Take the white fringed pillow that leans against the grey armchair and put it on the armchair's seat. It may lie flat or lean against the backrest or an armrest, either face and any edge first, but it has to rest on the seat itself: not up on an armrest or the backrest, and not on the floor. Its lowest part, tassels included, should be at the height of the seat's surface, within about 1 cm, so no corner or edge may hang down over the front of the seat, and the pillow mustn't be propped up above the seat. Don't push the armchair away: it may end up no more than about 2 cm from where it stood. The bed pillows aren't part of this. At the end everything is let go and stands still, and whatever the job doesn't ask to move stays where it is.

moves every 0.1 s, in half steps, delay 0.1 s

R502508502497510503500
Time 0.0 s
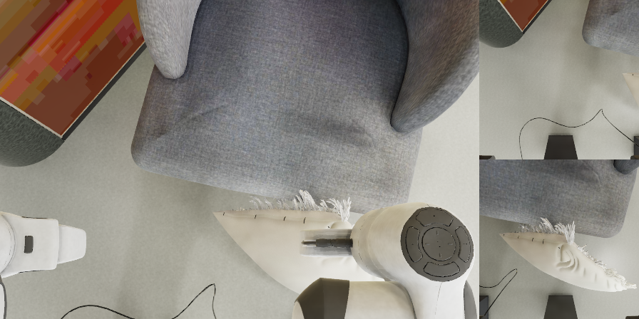C580 R547694250499600503600501501079e550611133 L422695249499600502600501502078e423611132

R503514503493518506500
R505526505490532510500
R506536507484542514500
R508542510481548516500
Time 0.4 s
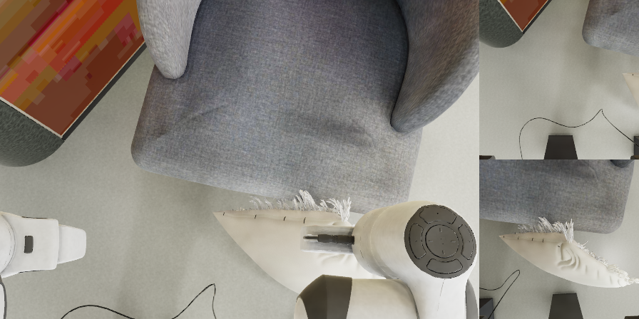C580 R547695250497600501600503492078e549610135 L422695249499600502600501502078e423611132

R509544514481550516500
R508544517481552518500
R508542519481552518500
R508542519481552516500
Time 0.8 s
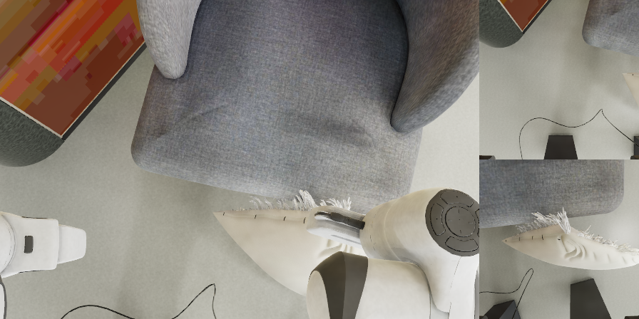C580 R549701251489599495595509469078e549608141 L422695249499600502600501502078e423611132

R508542519481552516500
R506542519481552516500
R506542519481552516500
R508544519481554516500
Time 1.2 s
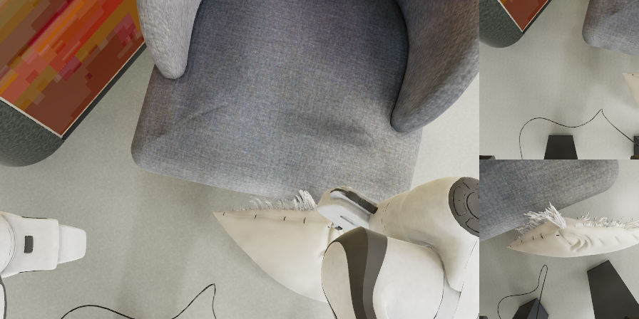C580 R550707252479597490583513446078e549606149 L422695249499600502600501502078e423611132

R508544519481554516500
R508544519481552516500
R508544519481552516500
R508542519481552516500
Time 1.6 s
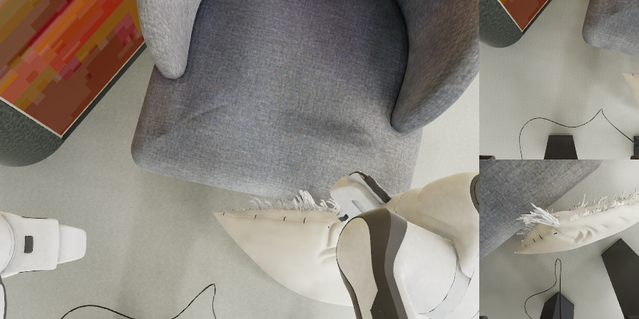C580 R551712253469594489565513426078e549604157 L422695249499600502600501502078e423611132

R510542518481552516500
R510544518481552516500
R510544518481552516500
R510544516479552517500
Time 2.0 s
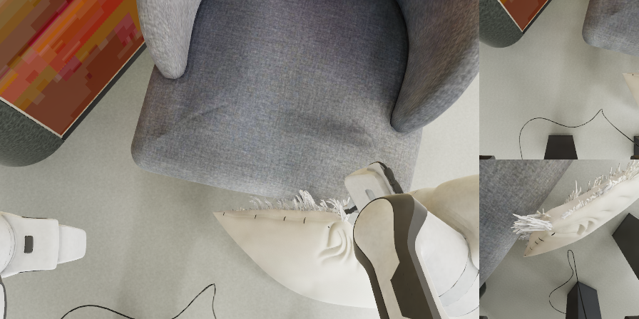C580 R552718255458590490544511411078e551604164 L422695249499600502600501502078e423611132

R510544516479552517500
R510544518481552516500
R510544518481552514500
R510546518481552514500
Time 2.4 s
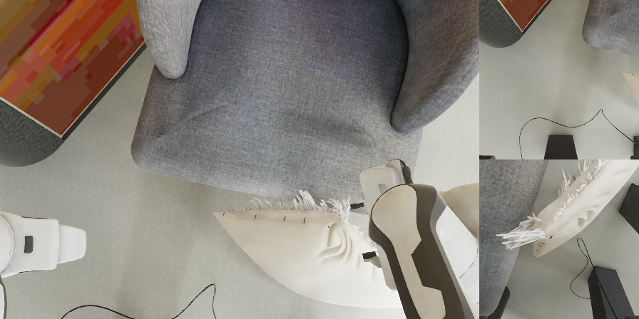C580 R553723256449586494519505402078e552604171 L422695249499600502600501502078e423611132

R510544518479552515500
R510546518479552517500
R512546518481552516500
R512546518481552516500
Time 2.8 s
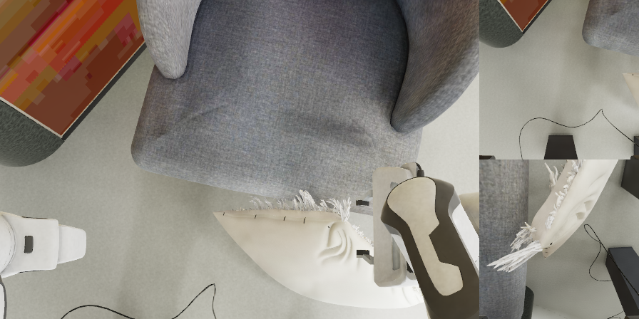C580 R554729258442581501494497400078e553605177 L422695249499600502600501502078e423611132

R512546518481552514500
R512544516481548514500
R512538516482544512500
R511534514484538512500
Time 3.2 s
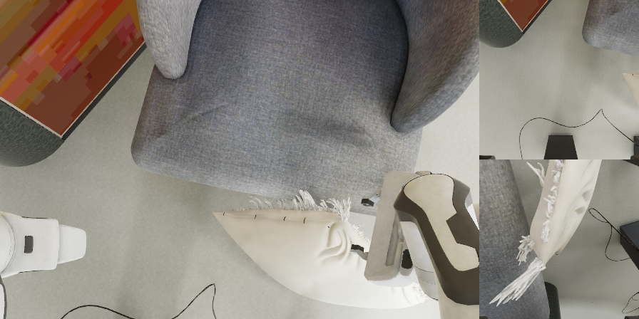C580 R556734259437577509471488405078e555606183 L422695249499600502600501502078e423611132

R509524512490526508500
R506522511491524506500
R506522511489524506500
R506524511490526508500
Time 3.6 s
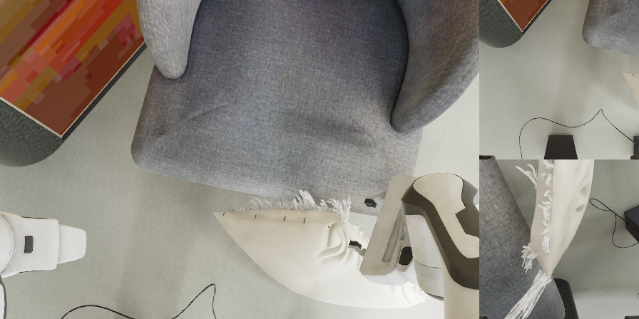C580 R556737260435575514460482410078e555607187 L422695249499600502600501502078e423611132

R508526510490528508500
R508522509491522506500
R508518507493514504500
R506512507495508503500
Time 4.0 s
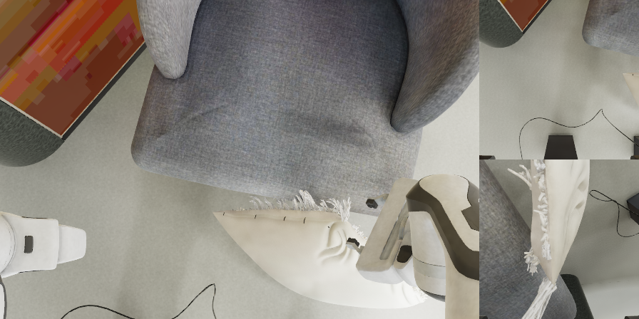C580 R557740261435574518451477416078e556607189 L422695249499600502600501502078e423611132

R504508507497506503500
R504506507498506502500
R501506506498506502500
R501506504
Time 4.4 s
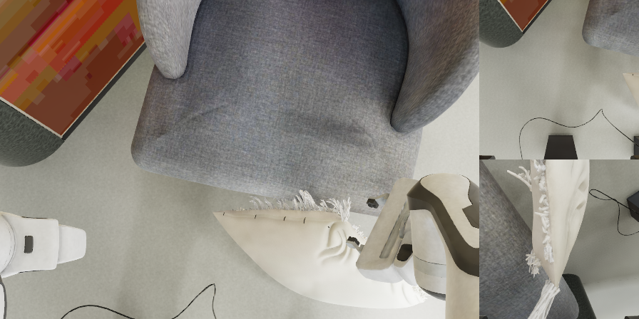C580 R557740261435573518450476417078e556608190 L422695249499600502600501502078e423611132

R500506502
hold
hold
hold
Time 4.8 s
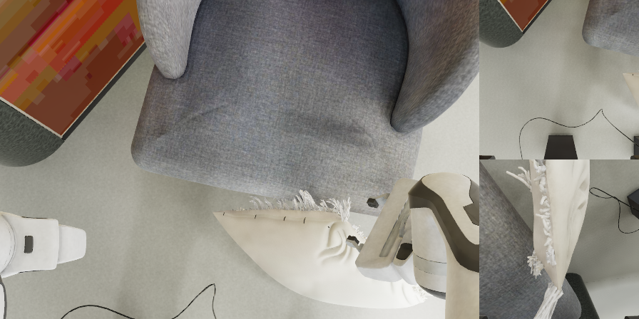C580 R558741262434573519449475418078e556608192 L422695249499600502600501502078e423611132

hold
hold
R491526498
R484556493
R482564492502496498500
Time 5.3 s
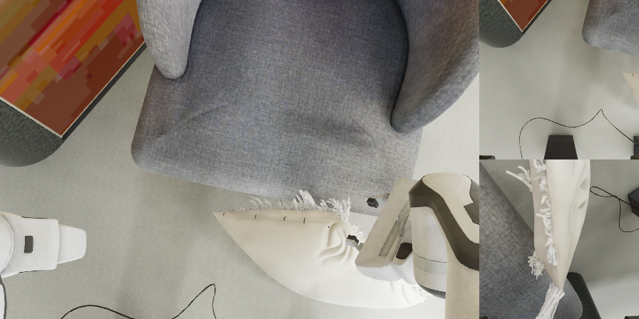C580 R557742262434573520448475418078e556609193 L422695249499600502600501502078e423611132

R479578490501494496500
R480576492503492495500
R483568496503494495500
R485560497503494495500
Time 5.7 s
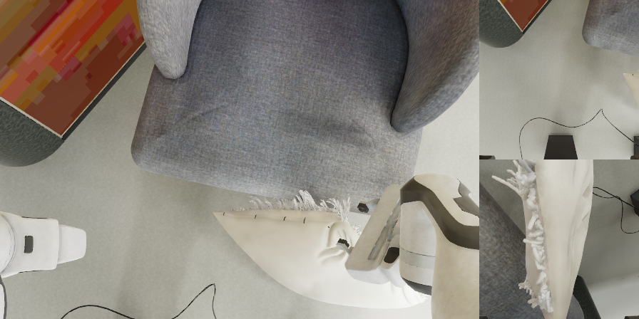C580 R555751260434572520448475419078e557612201 L422695249499600502600501502078e423611132

R490544500503494495500
R490536502503494495500
R492530502503494495500
R490526500503494497500
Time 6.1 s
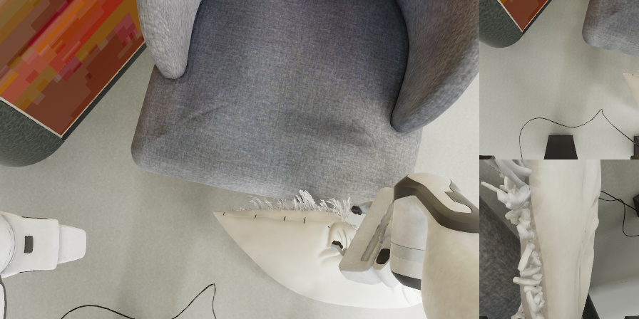C580 R553758260434573519448475418078e557615207 L422695249499600502600501502078e423611132

R492526500503494497500
R492526500503494495500
R492526500503494495500
R491524498503494495500
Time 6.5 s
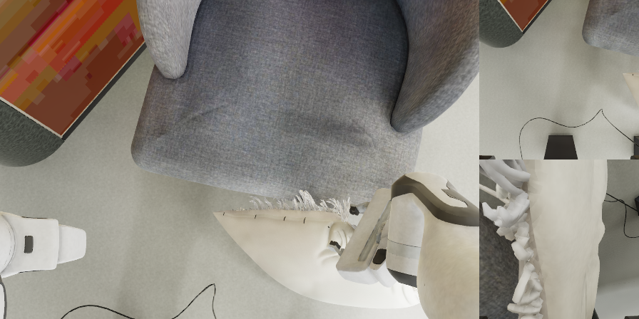C580 R552761259434572519448475418078e558617210 L422695249499600502600501502078e423611132

R492518500503494495460
R494514499503494495460
R496508501503496495460
R496506501503496497460
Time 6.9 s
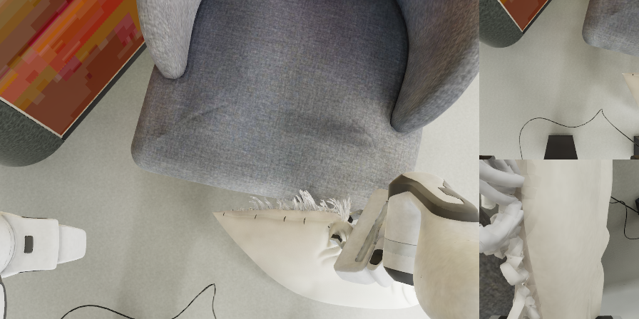C580 R552763259434573519449475418040e558618212 L422695249499600502600501502078e423611132

R498504500503496497462
R498504500503496497462
R498504500503496497462
R498504500
R498504500
R498504500
R498504500
R498504500
R498504500
R498504500
R498504500
R500478500505494497490
R502452498507492496490
R497404497512488498490
R494358493516484499490
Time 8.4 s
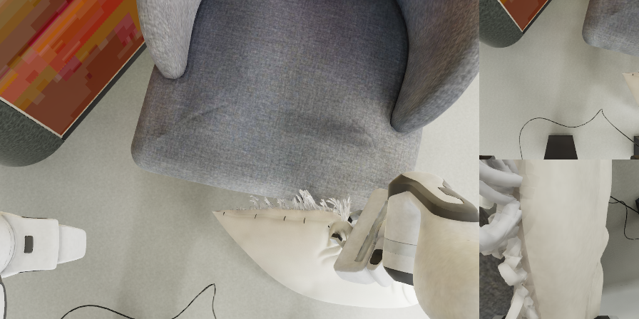C580 R552762260434573519450476417038e557617210 L422695249499600502600501502078e423611132

R487322488516484501490
R484350481513488501490
R476346474513488501490
R473344467511484502490
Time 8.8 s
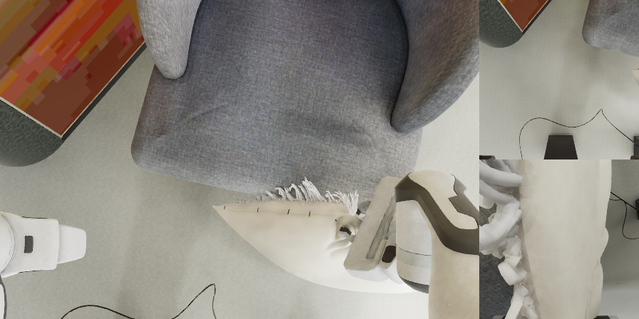C580 R552744262434572520455483412038e556609195 L422695249499600502600501502078e423611132

R471332467511482504490
R469318470515482503490
R477360470513488501490
R479360468512486499490
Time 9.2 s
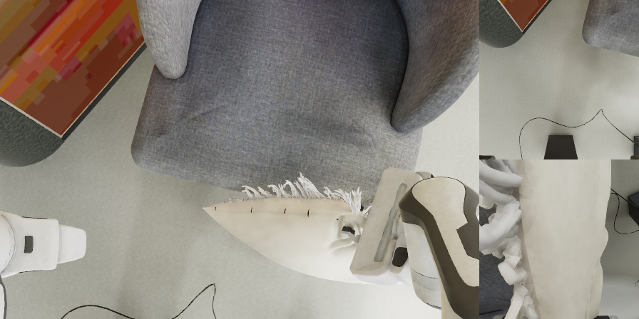C580 R549724262431570518463487408038e553605175 L422695249499600502600501502078e423611132

R476358466510484500490
R475344469510482500490
R475330477510482498490
R476322483512482498490
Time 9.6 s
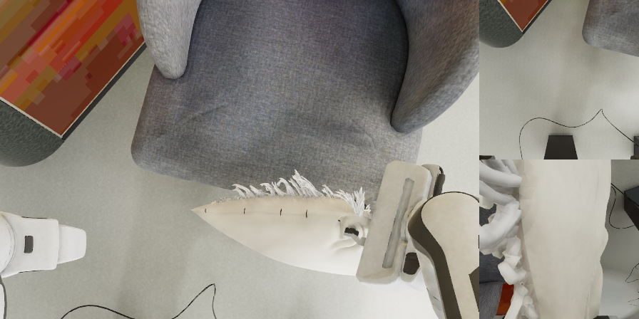C580 R546705261429569517469492405038e550604158 L422695249499600502600501502078e423611132

R477320489509482496490
R480324492509484496490
R481328498507484494490
R484332501505484495490
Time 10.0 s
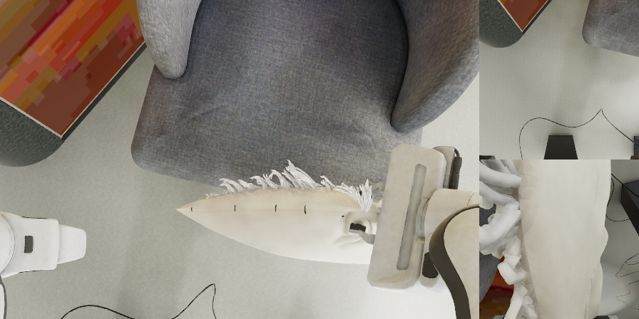C580 R543681262427567516477498403038e548607145 L422695249499600502600501502078e423611132

R484334510505484493490
R485336515503484493490
R483338524505484493490
R480340533505482493490
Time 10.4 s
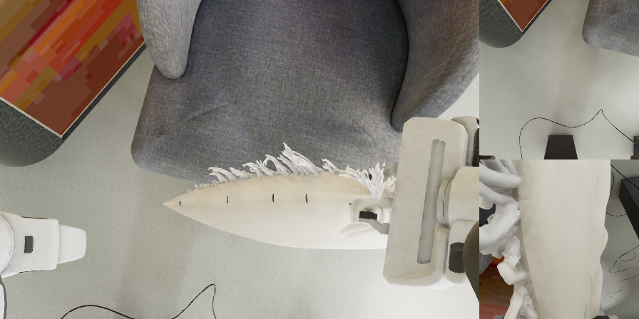C580 R540657264427566514484502401038e548607143 L422695249499600502600501502078e423611132

R477356556511480494490
R474372579515476495490
R475416595520476496490
R475452603524476499490
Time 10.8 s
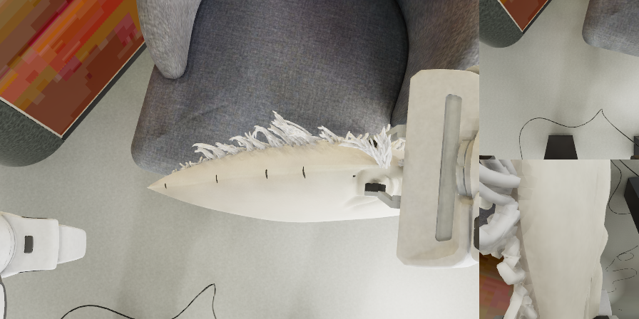C580 R536636272427567513492510401038e550606148 L422695249499600502600501502078e423611132

R477478603527476502490
R479492605529478504490
R481494604532480505490
R481494604532482505490
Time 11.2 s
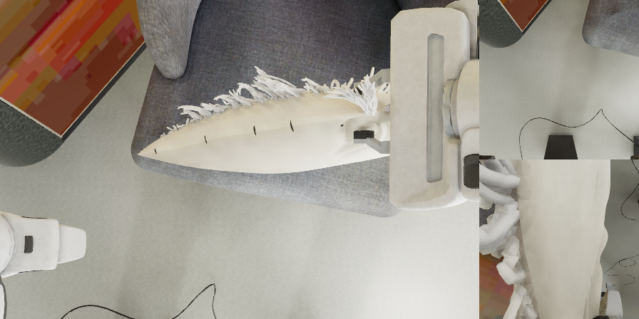C580 R533635286425565513502521402038e551604162 L422695249499600502600501502078e423611132

R488488578526486505490
R488490578523486503490
R488492580521484504490
R487494591521484504490
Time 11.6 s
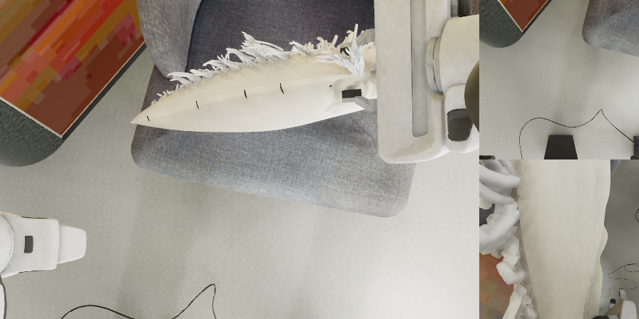C580 R530638298423562513508531405038e551604173 L422695249499600502600501502078e423611132

R490492576519486502490
R490498580517486503490
R489502584517484504490
R489504590517482504490
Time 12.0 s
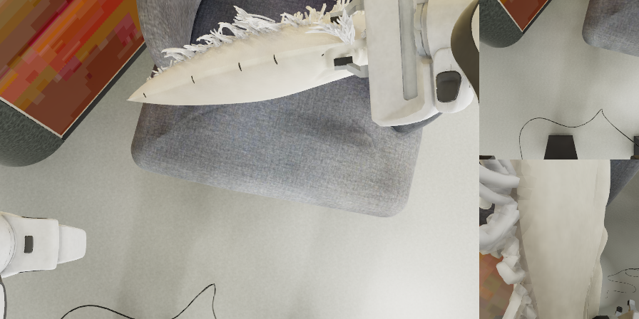C580 R529641310421560512513536408038e551606185 L422695249499600502600501502078e423611132

R491500572515484505490
R492512569517482504490
R493520565520480506490
R494530569524476507490
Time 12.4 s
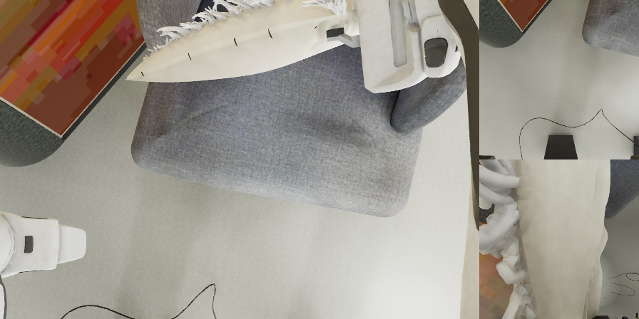C580 R527647321419558511518541411038e551610197 L422695249499600502600501502078e423611132

R497516552520480506490
R512526528522484508490
R525542503524486509490
R536556486527486513490
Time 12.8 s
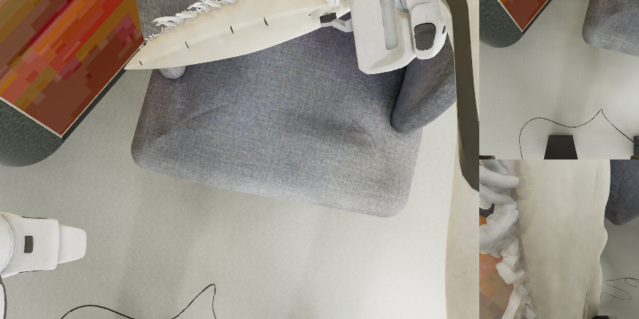C580 R527654328417555510523550416038e552613205 L422695249499600502600501502078e423611132

R531542481523488511490
R532546469523492511490
R532550460523492511490
R535558452525492513490
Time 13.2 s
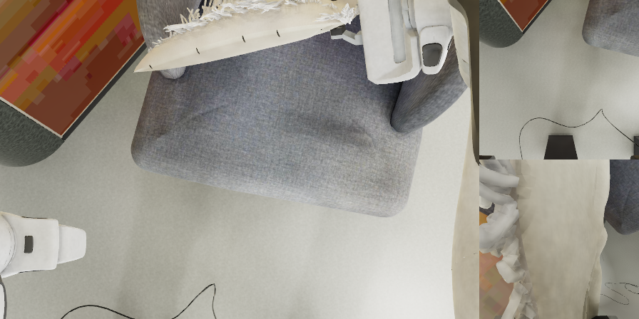C580 R532663327414549511524560424038e553614206 L422695249499600502600501502078e423611132

R527544455521494510490
R528544451521496510490
R527546445521496510490
R529554436523496511490
